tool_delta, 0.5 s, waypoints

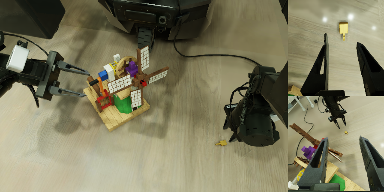R -139 361 288, 98 8 -21, -22 40 -89, 44. L 257 574 265, -3 100 0, 16 1 -99, 37. Camera 642, 0 82 58, 100 0 0

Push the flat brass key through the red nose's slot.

R500500500500500500501 L504505550499503494501
